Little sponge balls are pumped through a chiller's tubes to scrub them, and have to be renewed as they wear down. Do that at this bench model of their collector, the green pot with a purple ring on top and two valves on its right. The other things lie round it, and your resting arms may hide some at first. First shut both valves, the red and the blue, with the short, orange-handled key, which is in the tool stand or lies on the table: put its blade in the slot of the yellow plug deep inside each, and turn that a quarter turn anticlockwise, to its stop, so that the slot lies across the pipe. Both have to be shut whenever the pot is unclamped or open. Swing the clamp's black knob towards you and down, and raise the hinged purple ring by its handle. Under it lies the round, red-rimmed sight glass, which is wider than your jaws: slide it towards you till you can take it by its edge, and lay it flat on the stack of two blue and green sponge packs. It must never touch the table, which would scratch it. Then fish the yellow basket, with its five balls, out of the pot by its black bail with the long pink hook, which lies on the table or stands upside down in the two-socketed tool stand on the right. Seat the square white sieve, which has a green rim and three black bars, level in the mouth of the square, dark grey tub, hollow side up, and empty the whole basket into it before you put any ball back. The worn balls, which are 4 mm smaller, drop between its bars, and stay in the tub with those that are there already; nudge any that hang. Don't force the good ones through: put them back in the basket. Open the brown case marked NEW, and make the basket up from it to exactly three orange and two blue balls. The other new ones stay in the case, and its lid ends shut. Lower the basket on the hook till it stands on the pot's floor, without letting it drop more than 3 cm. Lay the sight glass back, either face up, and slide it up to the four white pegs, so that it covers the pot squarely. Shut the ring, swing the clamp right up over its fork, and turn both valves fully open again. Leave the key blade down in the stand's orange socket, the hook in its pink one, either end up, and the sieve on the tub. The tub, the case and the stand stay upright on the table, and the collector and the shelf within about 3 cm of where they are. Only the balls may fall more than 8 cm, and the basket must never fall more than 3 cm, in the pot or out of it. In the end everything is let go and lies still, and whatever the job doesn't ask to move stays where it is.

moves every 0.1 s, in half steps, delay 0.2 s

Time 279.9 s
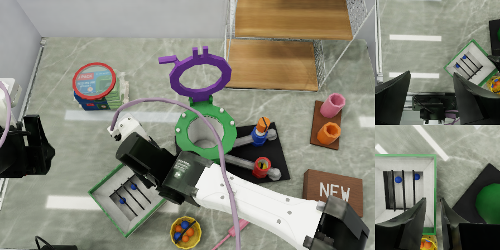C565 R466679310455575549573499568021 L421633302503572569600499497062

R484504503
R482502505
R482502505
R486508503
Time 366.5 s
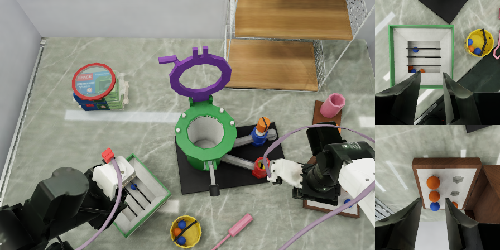C565 R575701295501600501522499598034 L456665285552571548569499427031

R500500494
R498500496
hold
hold
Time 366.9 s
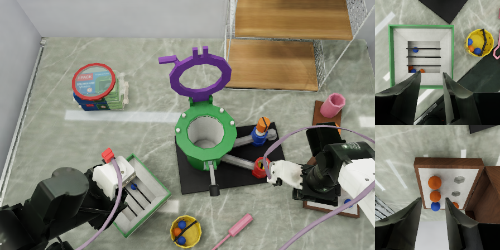C565 R575701294501600499520500598034 L456665285552571548569499427031

hold
hold
R498502506504502500500
R497506510
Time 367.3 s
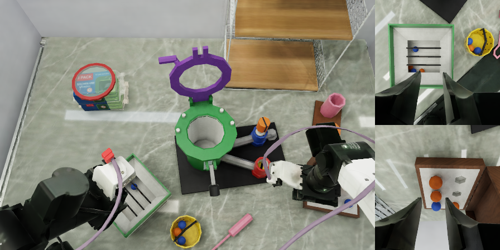C565 R575701294501600499520501598034 L456666285551571548569499427031

R497508512506502502500
R497512512
R499518512506502502500
R499516512
R499518512
